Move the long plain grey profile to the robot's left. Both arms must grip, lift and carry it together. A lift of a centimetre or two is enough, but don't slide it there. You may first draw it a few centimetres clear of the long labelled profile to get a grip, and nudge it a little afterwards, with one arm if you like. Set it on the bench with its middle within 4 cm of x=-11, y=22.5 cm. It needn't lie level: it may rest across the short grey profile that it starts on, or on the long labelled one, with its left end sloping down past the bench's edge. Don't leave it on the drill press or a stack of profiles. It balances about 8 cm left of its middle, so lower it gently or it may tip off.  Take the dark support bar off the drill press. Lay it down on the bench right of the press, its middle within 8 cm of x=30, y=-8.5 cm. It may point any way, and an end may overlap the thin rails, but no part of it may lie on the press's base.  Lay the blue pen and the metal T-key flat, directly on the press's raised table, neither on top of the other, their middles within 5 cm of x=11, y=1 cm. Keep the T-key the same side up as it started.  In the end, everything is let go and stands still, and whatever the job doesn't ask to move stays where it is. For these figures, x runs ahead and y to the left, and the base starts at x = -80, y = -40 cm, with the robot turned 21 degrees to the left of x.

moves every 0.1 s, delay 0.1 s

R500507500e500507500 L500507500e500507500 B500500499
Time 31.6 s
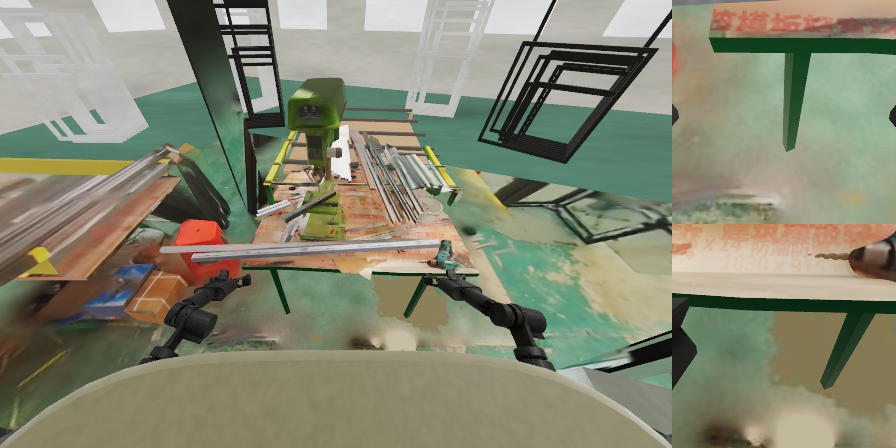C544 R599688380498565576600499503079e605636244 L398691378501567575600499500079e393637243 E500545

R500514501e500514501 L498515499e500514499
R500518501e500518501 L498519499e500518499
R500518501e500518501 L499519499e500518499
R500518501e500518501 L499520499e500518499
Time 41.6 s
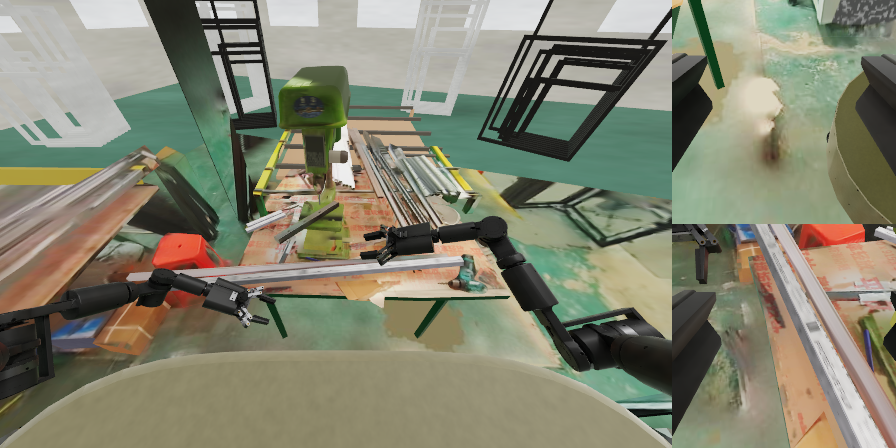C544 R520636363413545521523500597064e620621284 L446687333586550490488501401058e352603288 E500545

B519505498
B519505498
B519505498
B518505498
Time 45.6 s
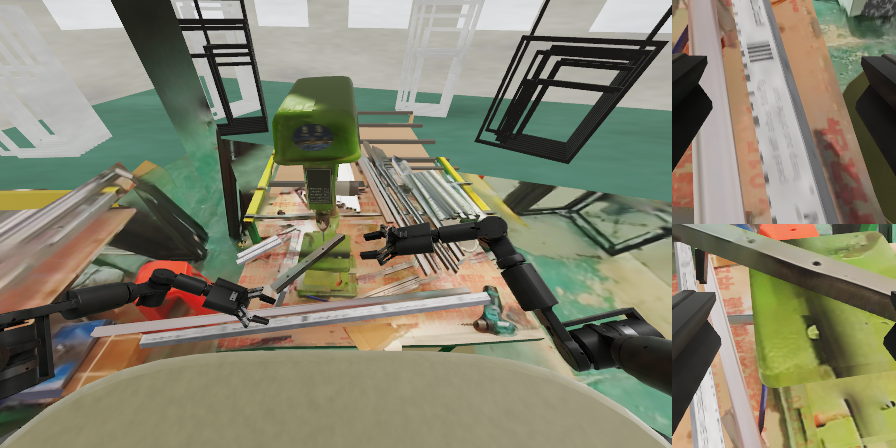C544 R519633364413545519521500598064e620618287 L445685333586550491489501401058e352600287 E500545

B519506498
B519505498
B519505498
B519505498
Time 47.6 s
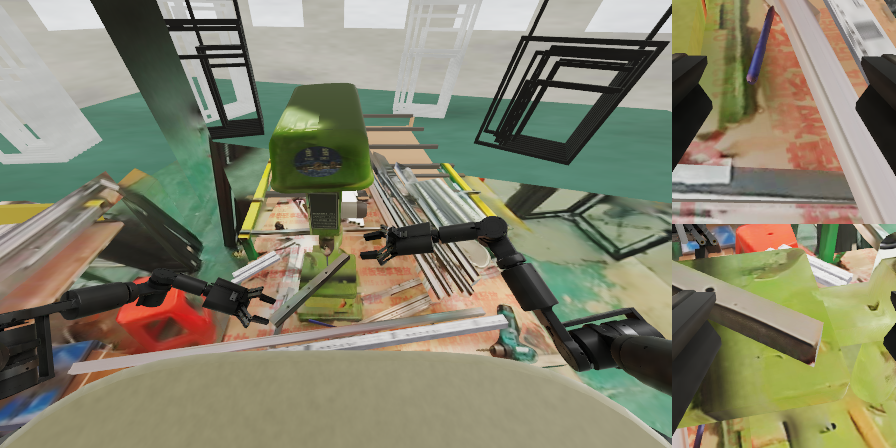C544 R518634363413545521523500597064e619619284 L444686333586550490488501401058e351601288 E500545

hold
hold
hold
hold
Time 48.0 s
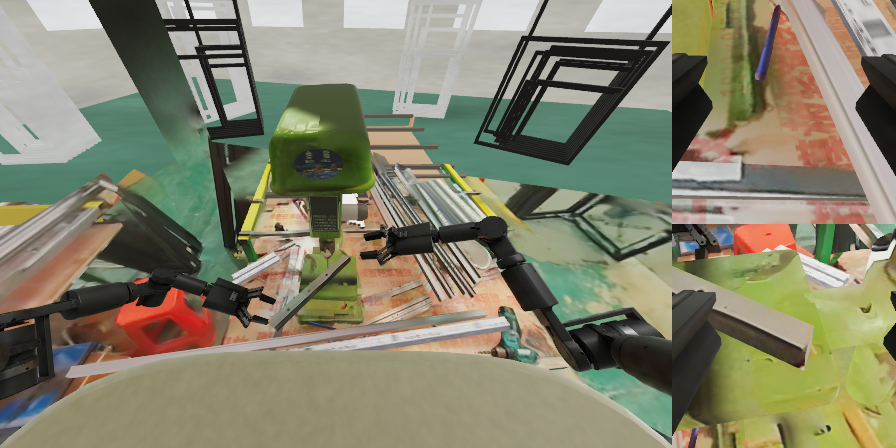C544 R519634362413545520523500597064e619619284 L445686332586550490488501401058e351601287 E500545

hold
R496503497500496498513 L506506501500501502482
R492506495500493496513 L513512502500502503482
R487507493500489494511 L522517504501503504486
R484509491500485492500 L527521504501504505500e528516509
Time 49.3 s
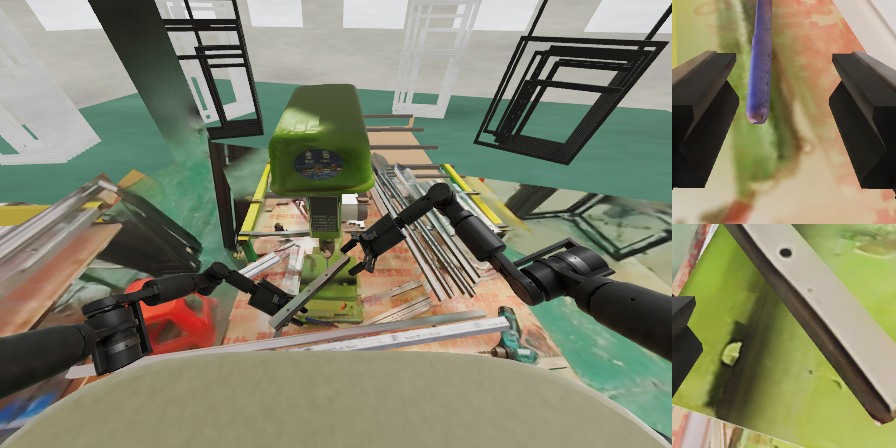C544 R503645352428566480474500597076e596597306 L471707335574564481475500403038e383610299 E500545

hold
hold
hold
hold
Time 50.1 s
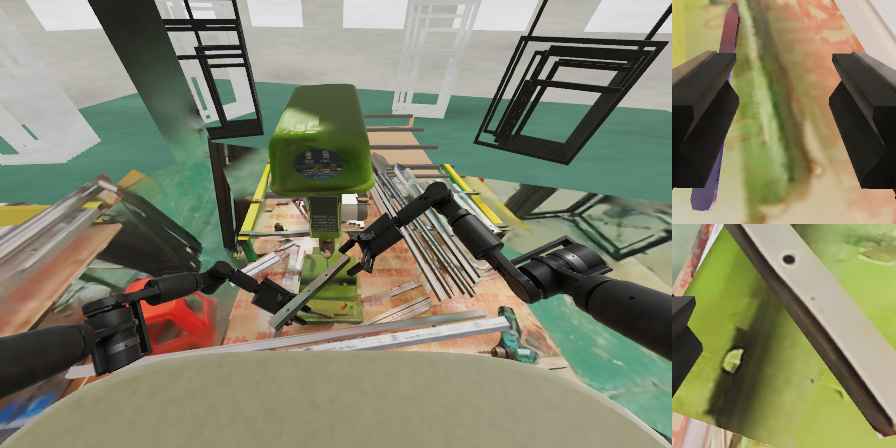C544 R503645352428567480474500596076e595596307 L474705337574566485481500402038e381610298 E500545

L517499508501489503500
L516499507502491503500e494511488
L515499506501492503500e499512489
L507501503501495502500
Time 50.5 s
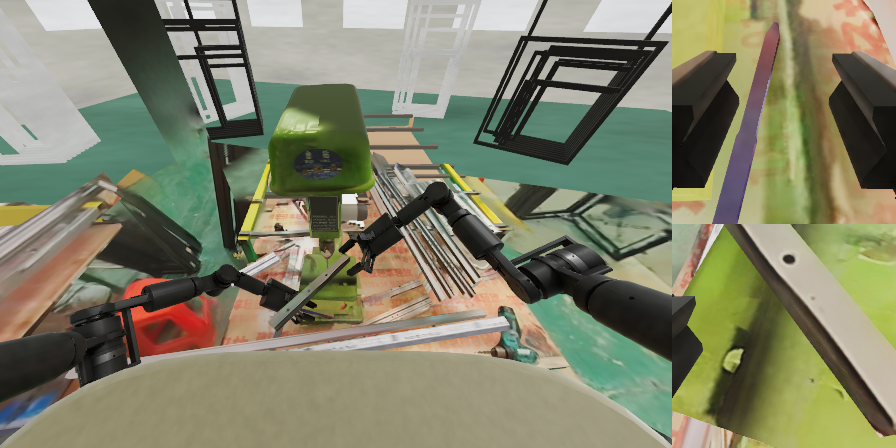C544 R503645352428567480474500596076e595596307 L480705341572570497496500400038e378612295 E500545

L502501501
hold
hold
hold
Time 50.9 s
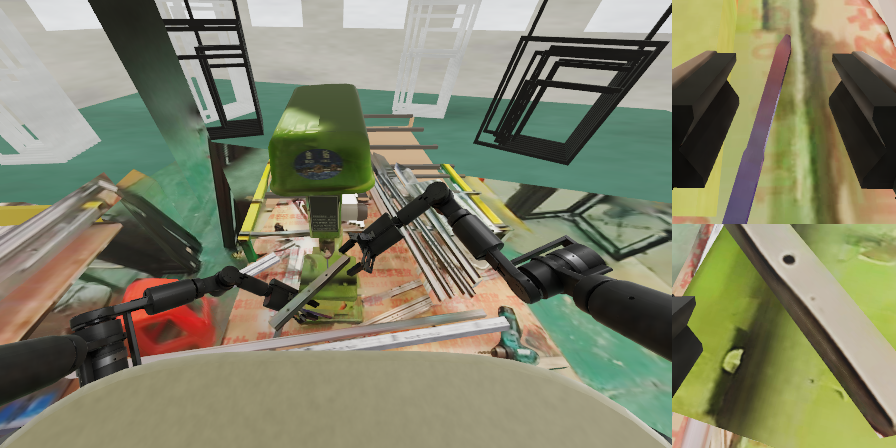C544 R503645352428567480474500596076e594596307 L481705341572570498497501400038e379614294 E500545

hold
R496502499 L503504499500501500494
R492504498 L507508498500501500494
R489506498 L511512498499500500495
R488508498 L514514498e522514493
R486509497 L515513498e523514492
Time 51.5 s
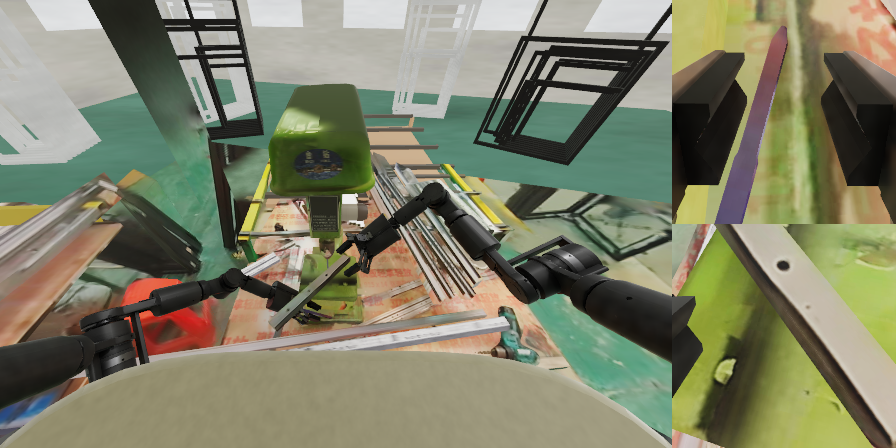C544 R500646352428567481474500597076e592596306 L484710341571570498497501400031e383616294 E500545

R485509496500499501500 L513513497
R487509496 L506509498500501499500
R488509497 L500506497500500498500
R489508497 L493503495500499497500
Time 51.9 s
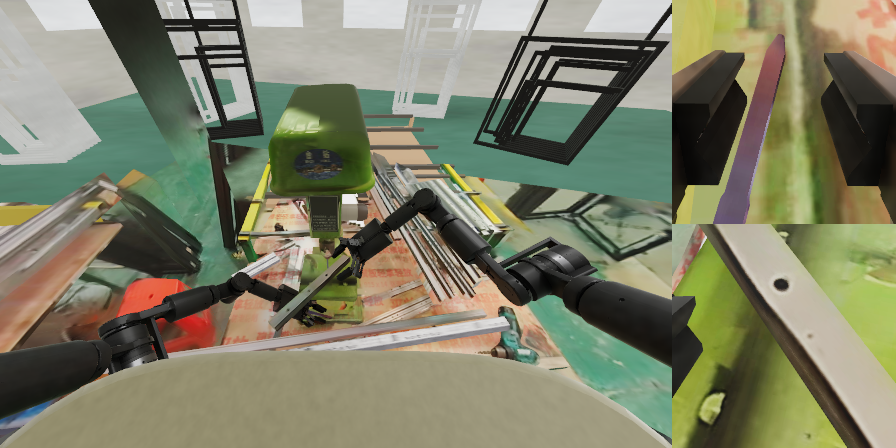C544 R495650351428566480473500596076e589597306 L487713339572569497496500400031e389619291 E500545

R490508497 L488502493500500496500
R493507498 L486502493499500497500
R494506498 L488502494499500497500
R495505499 L492502496
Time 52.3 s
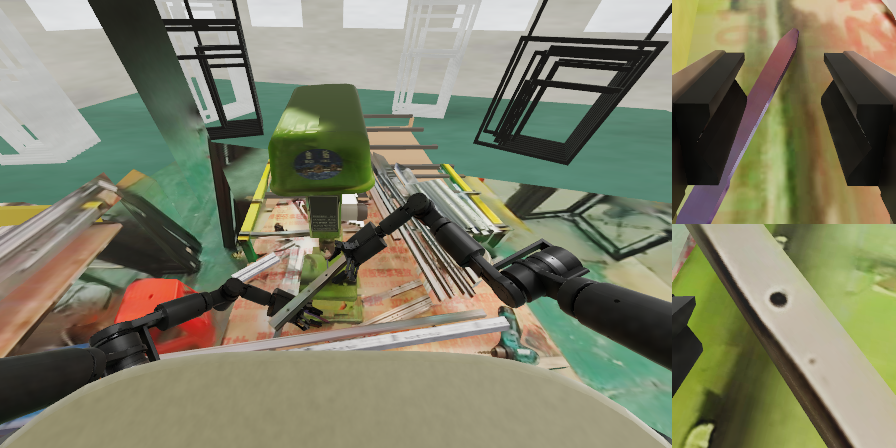C544 R491653350428566480473500596076e586598305 L483714337576565497495501400031e386621288 E500545

R497504499 L496502498
R499502500 L498502499
hold
R500501500500500500460 L500500500500500499468
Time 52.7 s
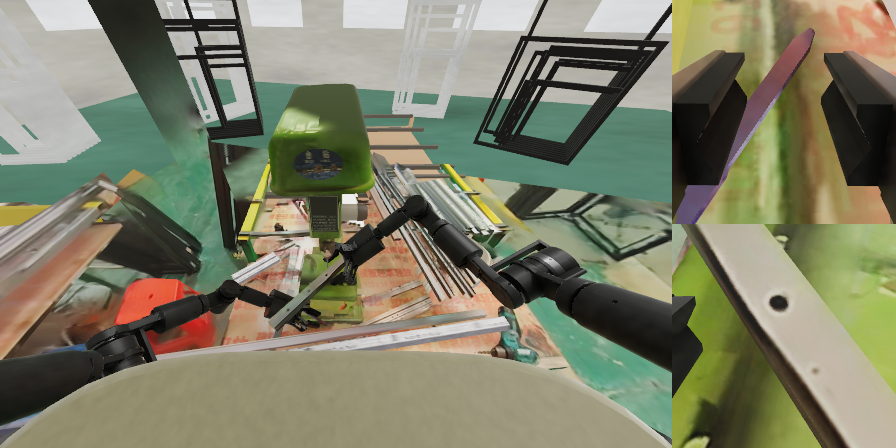C544 R490654350428566480473500596076e585598305 L482714336576565497496501400031e385622287 E500545

R500501500500500500460 L500500500500500500468
R500500500500500500460 L500501499500500500479
R500500500500500500460 L500501500500500500492
R500502500500500499468
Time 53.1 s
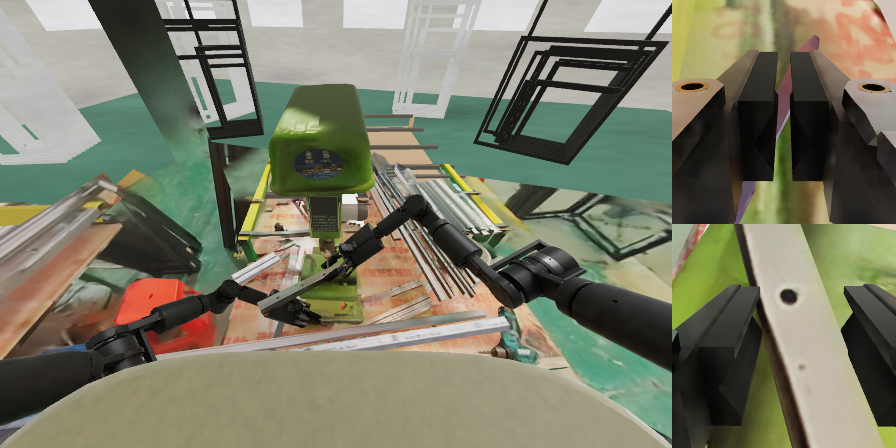C544 R490653350428566480473499596030e585598305 L482713336577564497496501400004e385622287 E500545

R500500500500500500474
R500500500500500500474 L499502500
R500501500500500500474 L499502500
R502495501 L496498500
R505490502 L493494500
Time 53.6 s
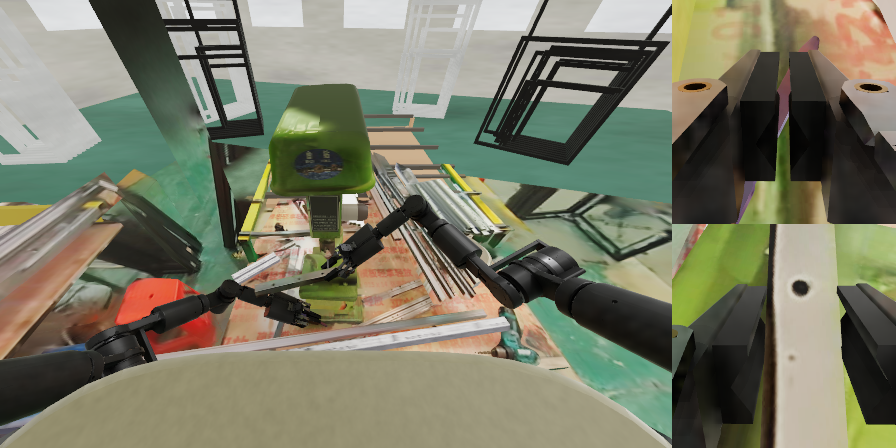C544 R490653349428566480473500596028e585598305 L482713336577564497496500400000e384622287 E500545

R506489501 L491492499
R506488502 L491489499
R503493501 L492490500
R501498501 L492492500
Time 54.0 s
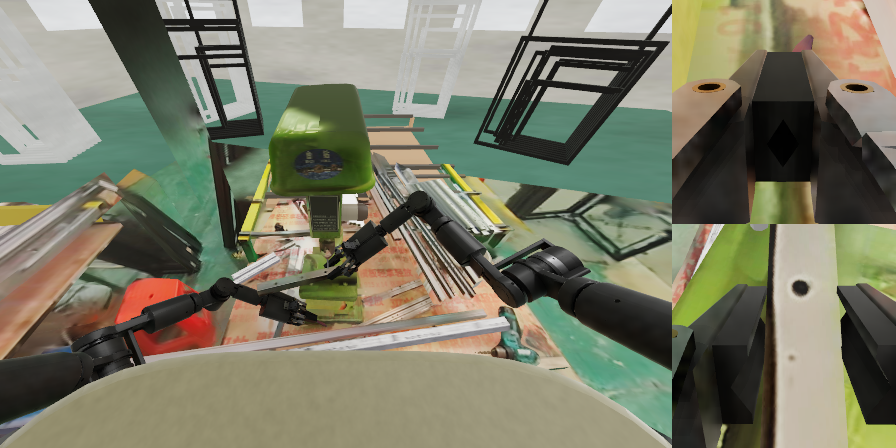C544 R492650350428567479473500596028e587598305 L478709336576564497496500400000e379621286 E500545

L496495500
hold
hold
hold
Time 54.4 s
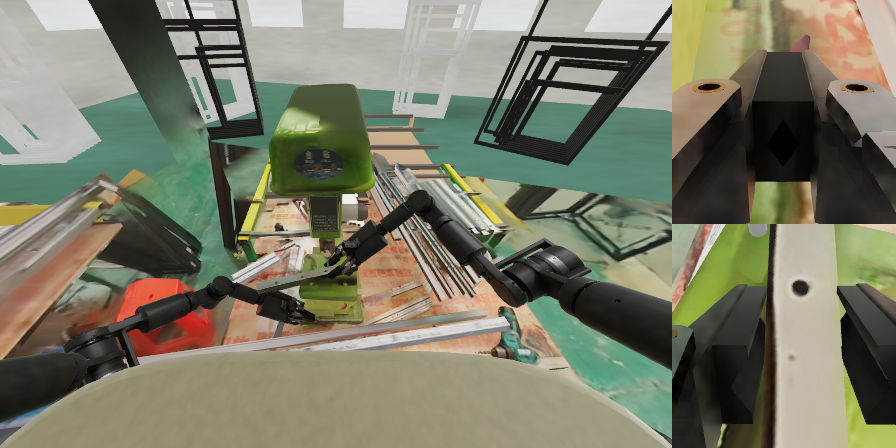C544 R492650350428567479473500596028e590600304 L477708336576565497496501400000e377620286 E500545

hold
R512500497500505500490 L499499501501502502540
R525500495500511500490 L497498502501503504540
R540502493500516500490 L495497505501505506536
R549502492500519500490 L494496506501506507516
R556503490501521500490 L493495506502507508500
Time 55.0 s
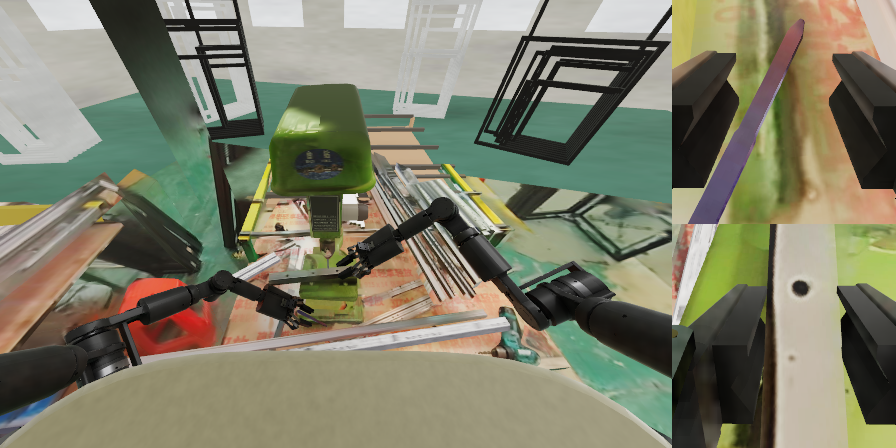C544 R507648348425566496495500600028e607611294 L475708337570571493490500401040e377616290 E500545

R558502489501523499490 L493495505502508509500e509489515
R559502490500523499490 L493495506502507509500e511491513
R558502492501523499490 L494495506502507508500
R552505500501524499490 L495496505501506506500
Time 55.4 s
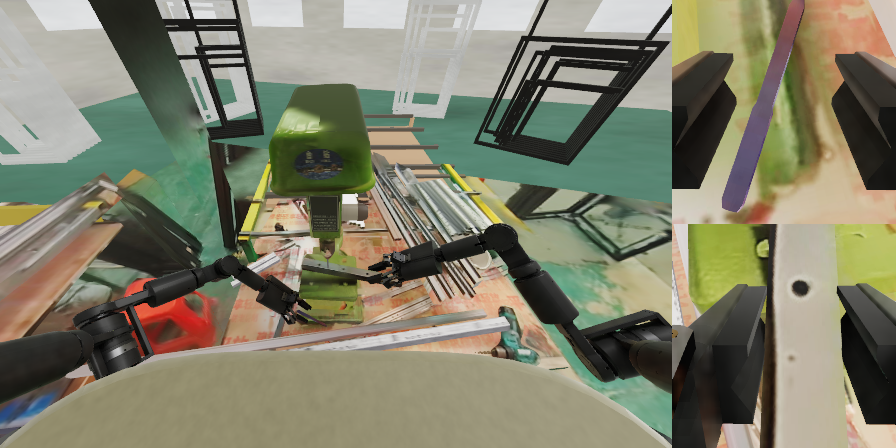C544 R531648344429567522530500595028e629619275 L472706338560579488479501402040e380612296 E500545

R547508507500524500490 L497496504501504505500
R541511517500525500490 L498498502501502503500e507502500
R536514525500525499490 Le505507495
R527519526501525499490e511497487
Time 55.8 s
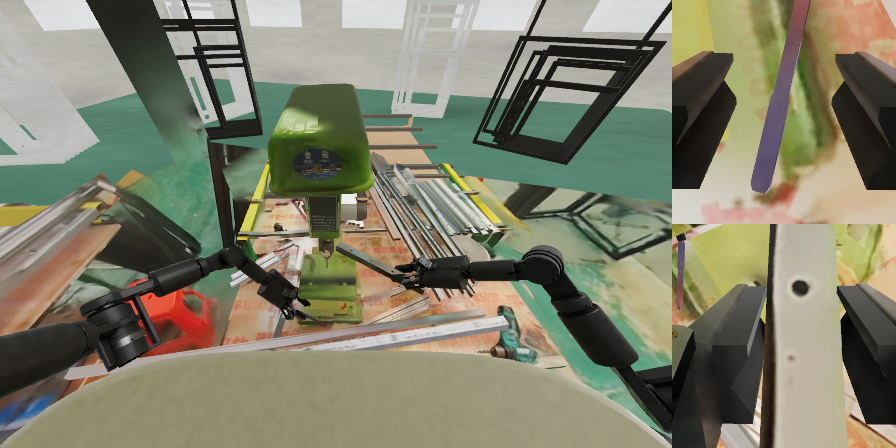C544 R549652351442567546563501578028e641620262 L470704340555582487475501403040e383609299 E500545

R520523523501525500490e526477503
R510534514501523498490
R501540509502522498490
R488548499502521499490e447543475
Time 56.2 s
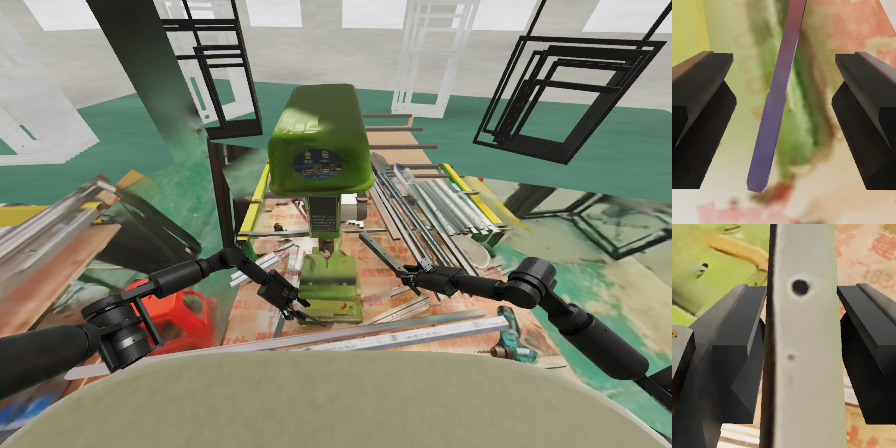C544 R554666358463567565587500549028e638621258 L470704340555582487475501403040e383610298 E500545

R482555494501522499490
R480556499499520500490 Le504504497
R481553507500517500490 Le504505497
R484548520500512500490
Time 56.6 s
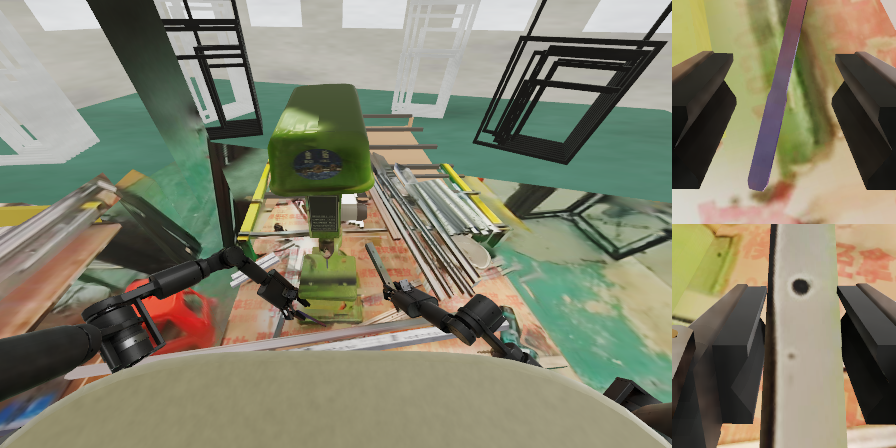C544 R548689359485567573598499520028e613635248 L471704340555582487475501403040e383611298 E500545

R485544529500508501490
R490538533501506501490
R491534531501503500490
R494526523
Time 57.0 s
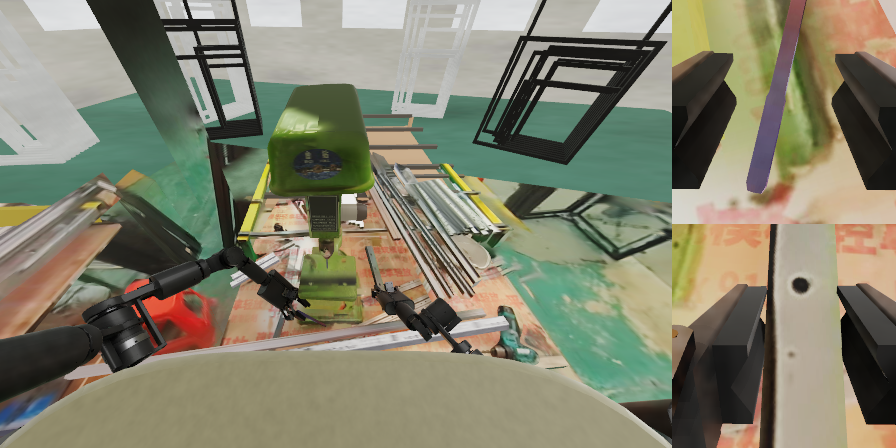C544 R544708370492567574599500511028e596637251 L470704340555582487475501403040e383611297 E500545

R496520515
R498514508
R499509504
R500505501
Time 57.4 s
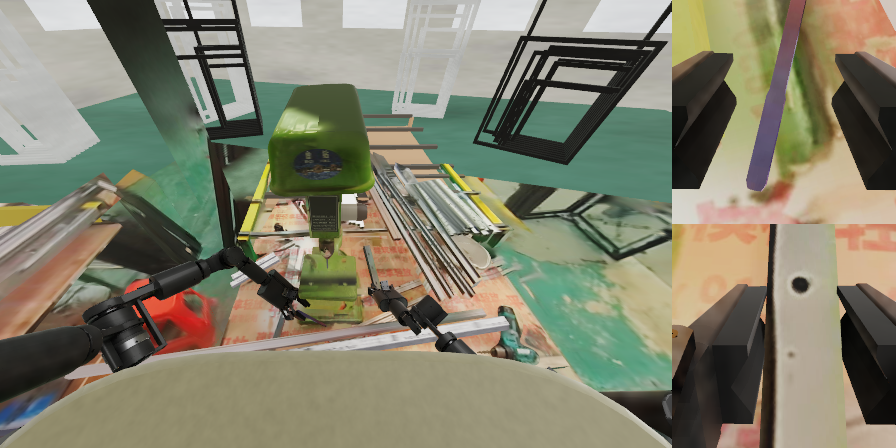C544 R543713375491566574599500512028e591636255 L470704340555582487475501403040e384611297 E500545

hold
R500500500500501500522
R500500500500501500522
R499500500500500500521
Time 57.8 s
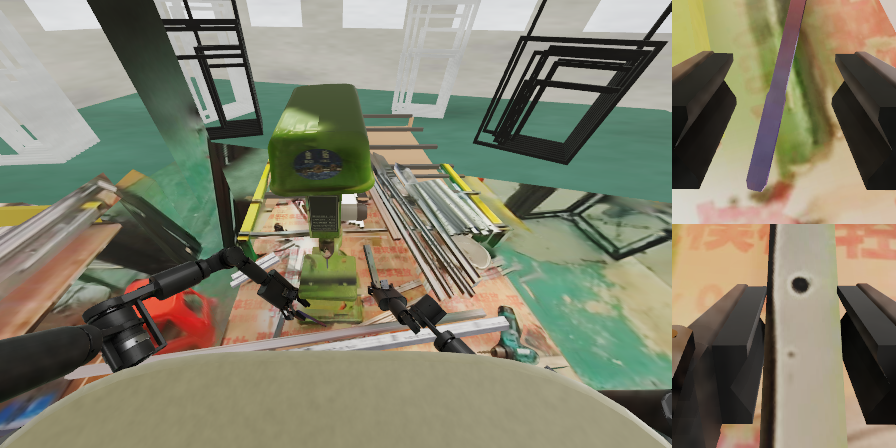C544 R543713375492566574599500511041e590636256 L470704340555582487475501403040e384611297 E500545

R500500500500500500508
hold
hold
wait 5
L504506500500502500490
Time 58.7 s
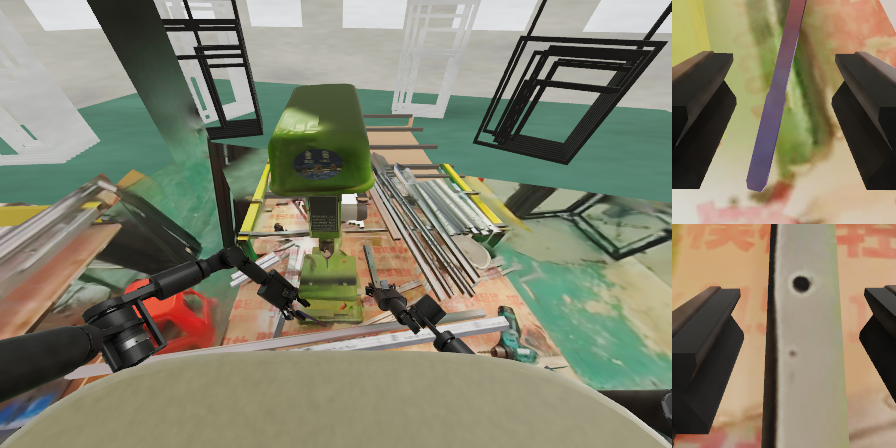C544 R543713375492566574599500511048e590636256 L470704340555582487475501403040e385611298 E500545

L508511499499505500490
L512513498499505500492
L514514499500504500500
L512515498
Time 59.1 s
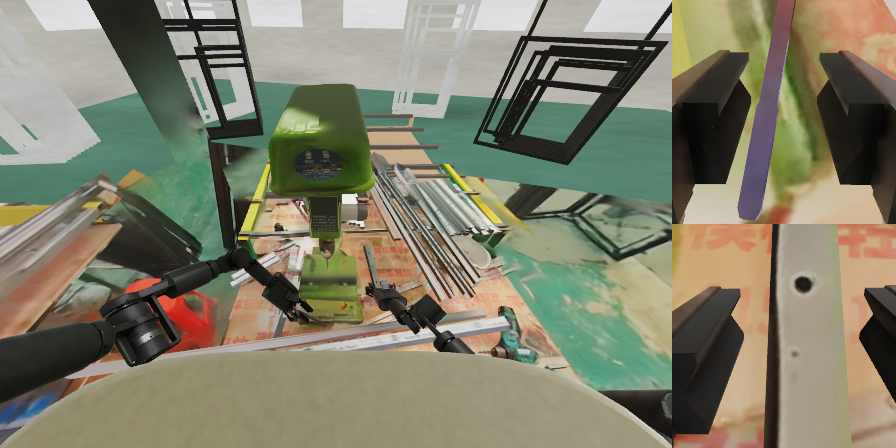C544 R543713375492566574599500511048e590636256 L474711338554582482468500405028e392611300 E500545

L510513498
L506510498
L504507499
L502505500
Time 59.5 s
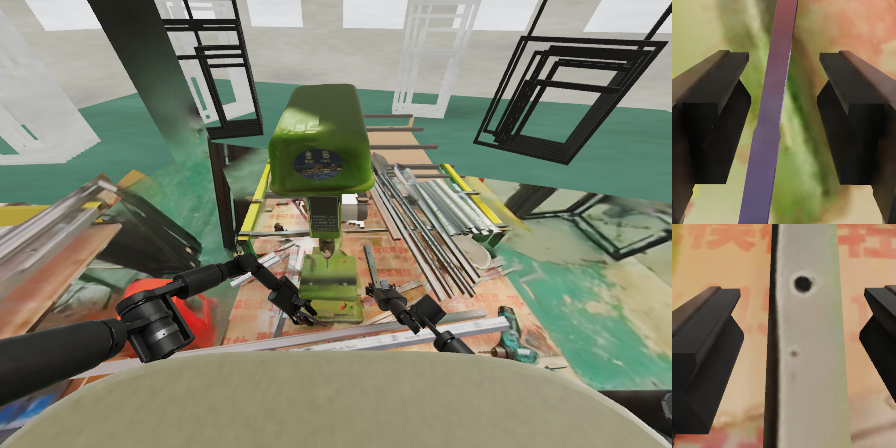C544 R543713375492566574599500511048e590636256 L477715338554582482468500405028e398610301 E500545

L502504500
L501502500
hold
L500501501500500500472
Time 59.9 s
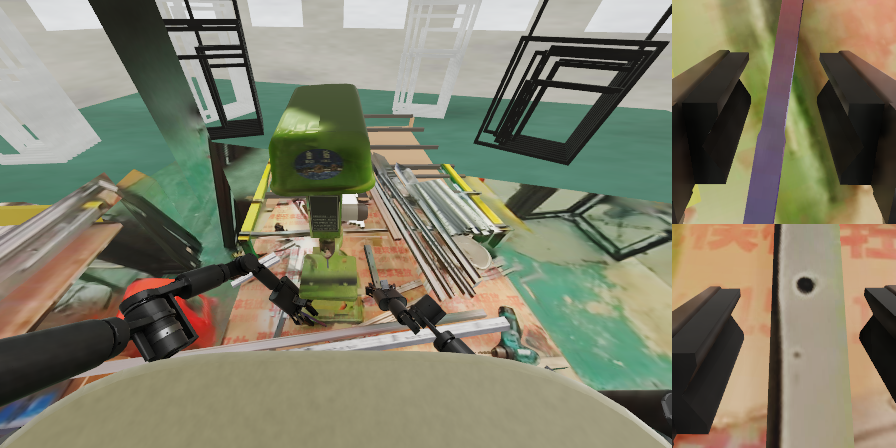C544 R543713375492566574599500511048e590636256 L477715338554582482468500405028e400610301 E500545

L500501501500500500472
L500500501500500500481
L500500500500500500492
L500500500500500500492
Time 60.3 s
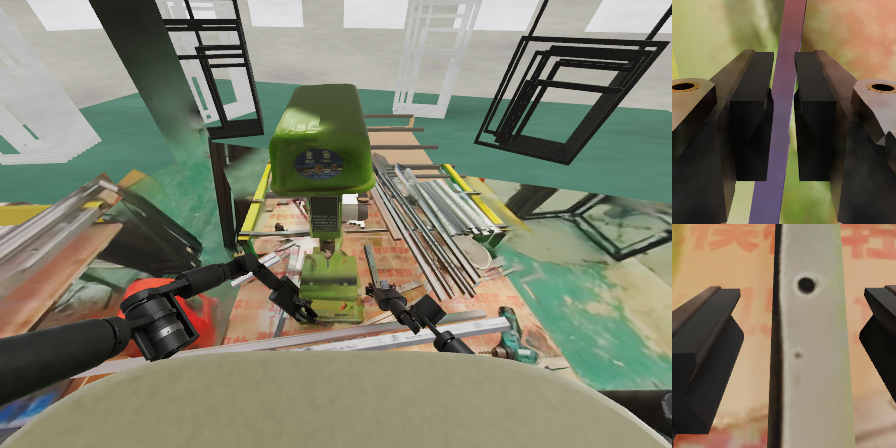C544 R543713375492566574599500511048e590636256 L478715338554582482468500405008e400610301 E500545

L500501500500500500492
L497497500
L495492500
L493490499
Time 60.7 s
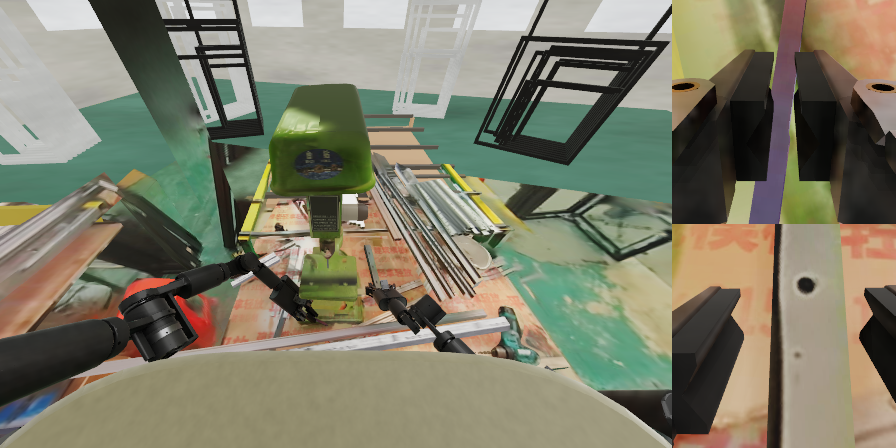C544 R543713375492566574599500511048e590636256 L478713339555582482468501405008e398610301 E500545

L492488499
L492489499
L493491499
L496496499
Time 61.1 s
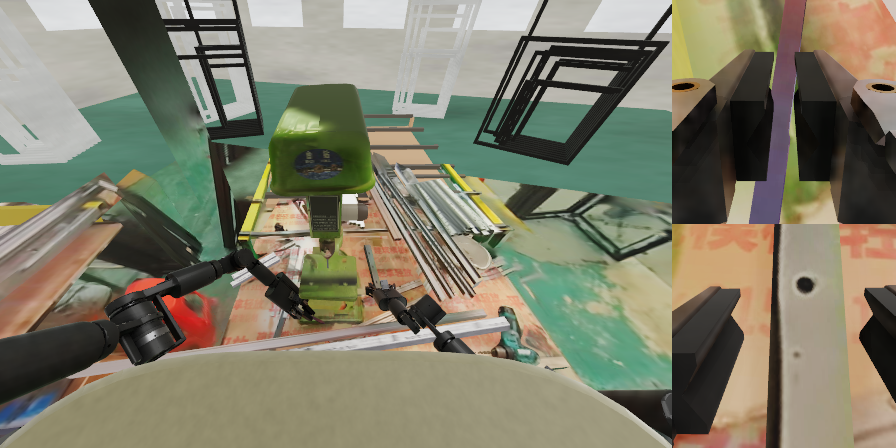C544 R543713375492566574599500511048e590636256 L475708338555582482468501405008e392611300 E500545

L498499500
hold
hold
R501491497 L490493498500496500492
R501482494 L480486496500492500492
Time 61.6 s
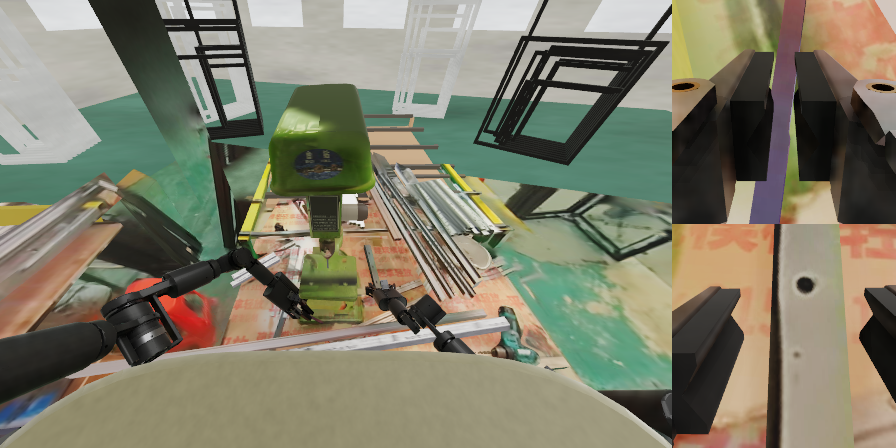C544 R543712375492566574599500510048e591636255 L474707338555582483469500405008e389611299 E500545

R502475489499498499500 L465481493500489500492
R504472485498496499500 L459476491500487500492
R506475483497491497515 L456471491500486500492
R507481481497486495515 L456467492501485500492
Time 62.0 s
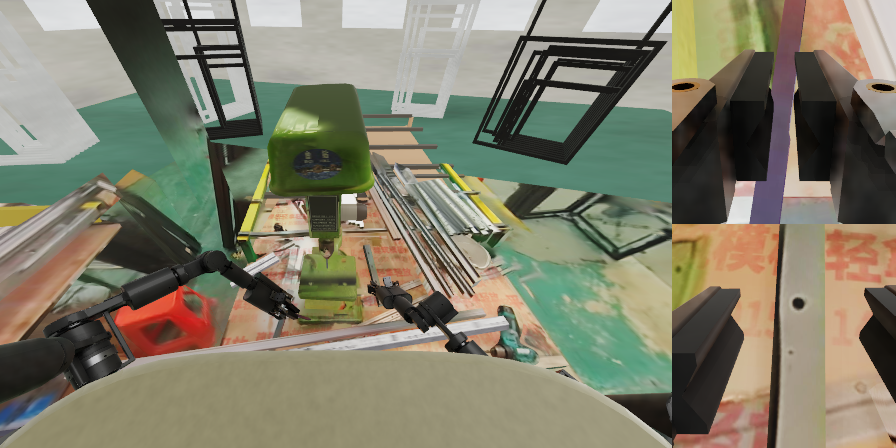C544 R544702370489568573599499516049e599636254 L460698335557582492487500401008e368612290 E500545

R509489480495481494512 L464462495501487500492
R511493480494477493500 L473457497500489501492
R512495480494476492500 L486450502500491501492
R512496480493476492500 L495446505501494500492
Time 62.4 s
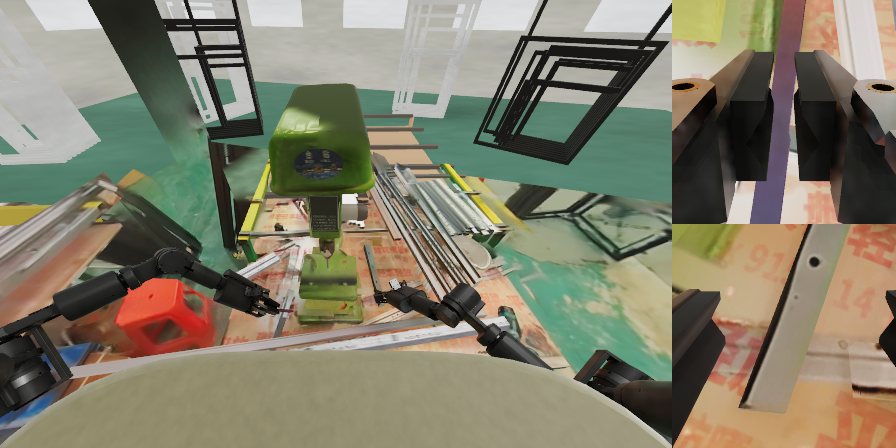C544 R547697360474576560586491549061e622629261 L447678333557582504508499400008e348603282 E500545

R512496480493475492500 L500445507501495500492
R512495481494475492500 L503445508501495500492
R512495480493476492500e521476519 L512453511501496500492
R511495480493476492500e514479518 L520463514e512484525
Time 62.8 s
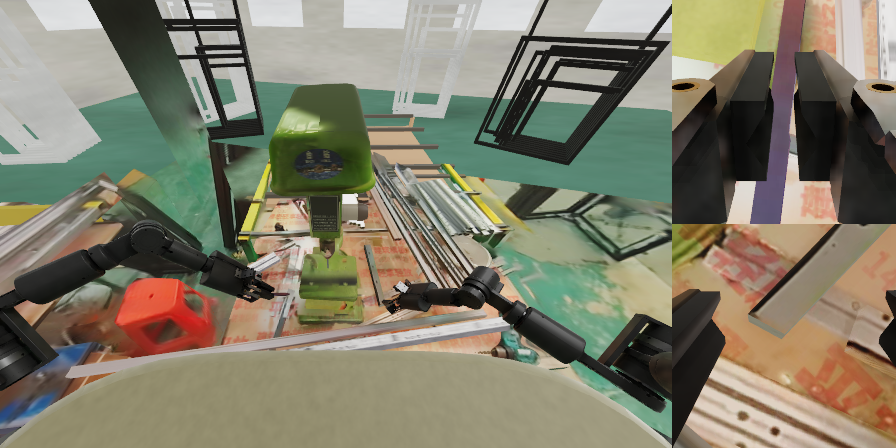C544 R550696351465584542563488576061e635618271 L448658336557582508515500401008e346596286 E500545

R510495479493476492500 L534476517e526492531
R511496479493476492500 L543487521
R510495480493476492500 L550495522
R510495480493476492500 L554498523
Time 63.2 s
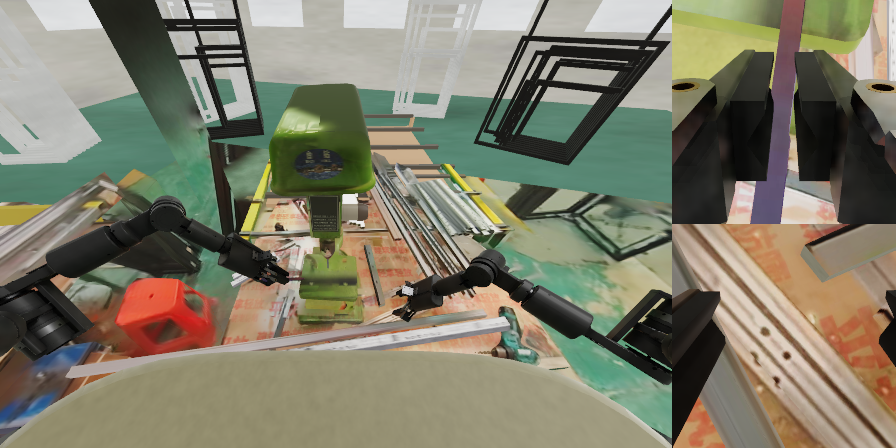C544 R555694342465591520529491595061e639610279 L463650344557582509516500401008e357593297 E500545

R510495481494477493500 L553501522500501500492
R509495482494478493500 L551502520e554507519
R507496485495483494500 L543504515500502500492e548509512
R504497489497487495500 L537507511
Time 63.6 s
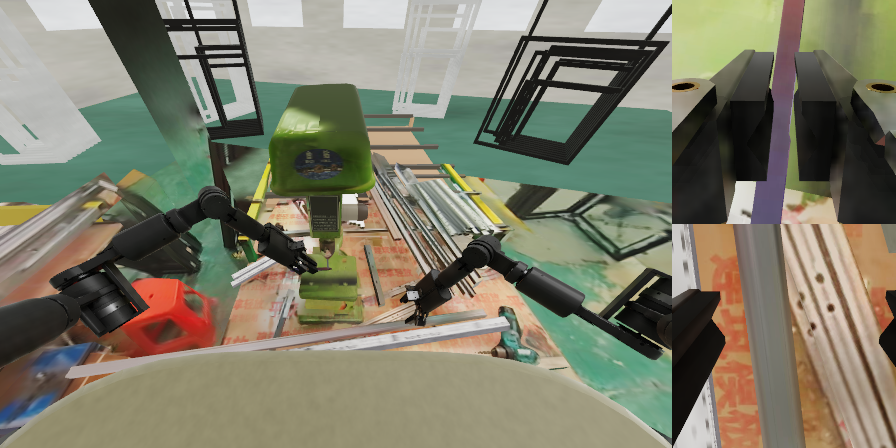C544 R560692333473596499493499600061e636605286 L486650353557582508514500401008e379594308 E500545

R502499494498493498500 L527509507
L518509504
L510508501
L505506500e508510496
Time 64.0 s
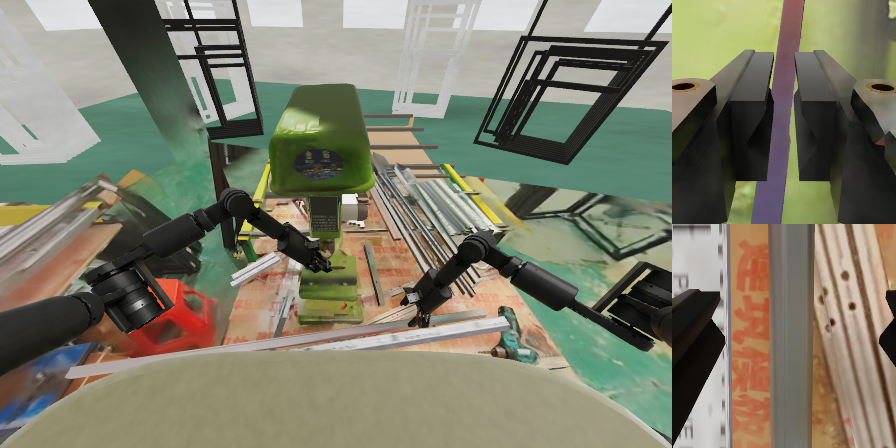C544 R560692332474597496487501599061e635604289 L494654356557582508514500401008e388596309 E500545

L502504500e505509496
L501502500
hold
hold
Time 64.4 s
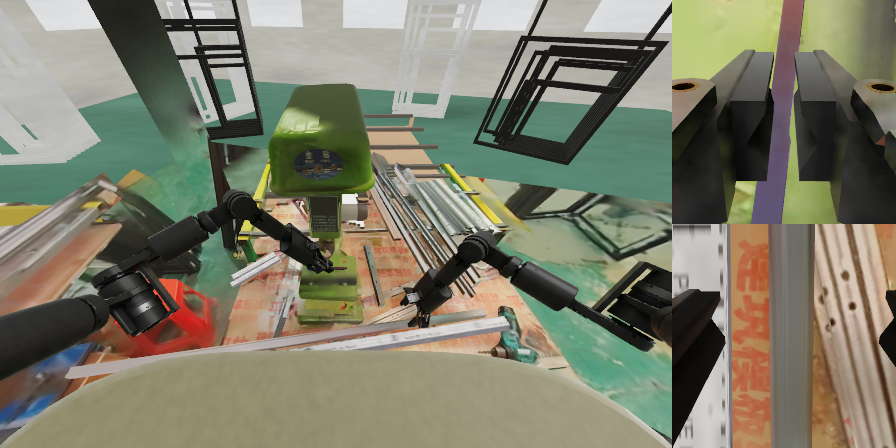C544 R560692332474597496487501599061e635604289 L494655356556582508514500401008e390597309 E500545

L500500499500500500520
L500500499500500500520
L500501500500500500519
L500501500500500500506
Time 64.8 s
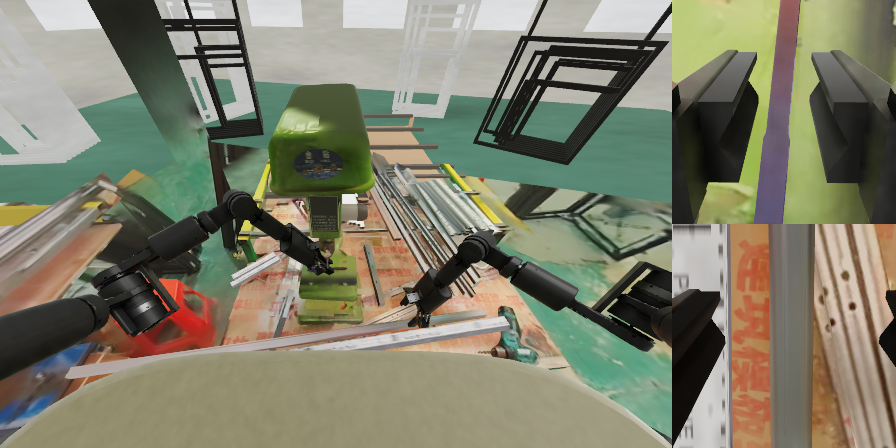C544 R560692332474597496487501599061e635604288 L494655356557582508514500401026e390597309 E500545

hold
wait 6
L491491497
R501500500501499500500 L483482493
L469481488501499499500
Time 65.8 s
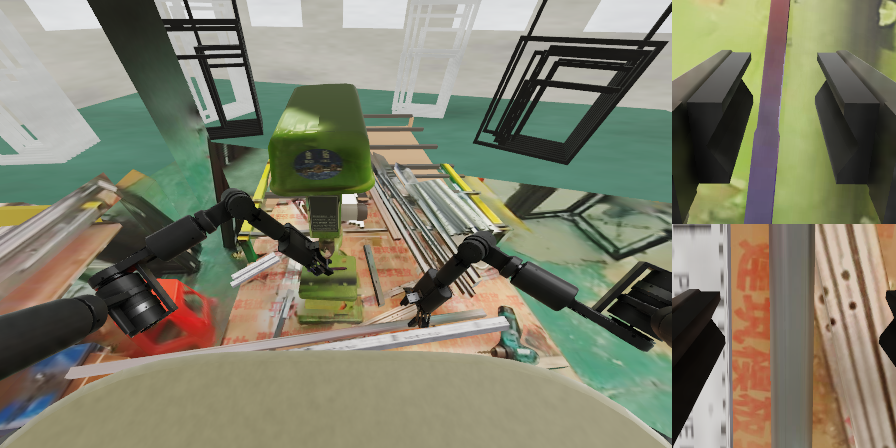C544 R560692332474597496486501599061e635604288 L492651354557582508514500401026e385597307 E500545

L460482484501498499500
L448493481500496498500
L442499478500495497500
L436508476500494497500
